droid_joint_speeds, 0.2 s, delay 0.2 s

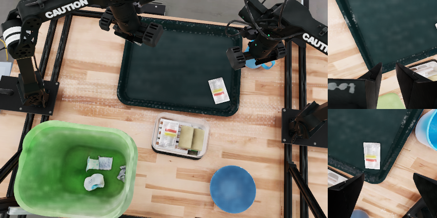R joints -40 91 76 -75 -10 25, 159 -236 159, -12 10 -99, 39 -91 -14, 74. L joints 30 109 112 -85 8 -42, 164 119 223, -5 -16 -99, -32 -93 17, 19. Camera -222 -1 953, 25 2 -97, 12 -99 1

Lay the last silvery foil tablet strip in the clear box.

[0.52, 0.58, -0.19, 0.69, 0.21, 0.59, 0.07, 0.00, 0.00, 0.00, 0.00, 0.00, 0.00, 0.76]
